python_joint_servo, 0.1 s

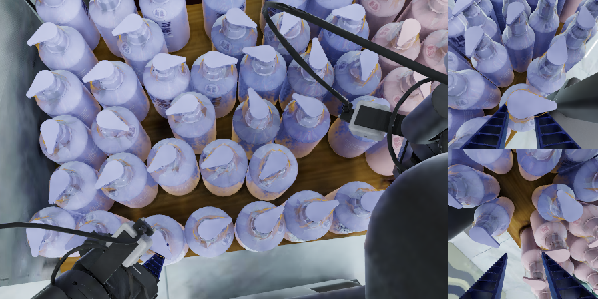R joints -70 -67 77 -138 -71 82 -58, 215 -184 246, 0 1 -100, 85 -53 0, 53. L joints 39 74 -20 -135 42 13 105, 166 202 193, 43 -55 -71, -79 -62 0, 34. Camera 129 103 978, 20 -3 -98, -17 -99 0
right.servo_j([-1.223, -1.166, 1.343, -2.416, -1.233, 1.427, -1.006])
right.gripper.move(0.053)
left.servo_j([0.684, 1.299, -0.344, -2.365, 0.737, 0.221, 1.840])
left.gripper.move(0.034)

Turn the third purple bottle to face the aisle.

left.servo_j([0.811, 1.093, -0.238, -2.412, 0.640, 0.313, 1.803])
left.gripper.move(0.000)
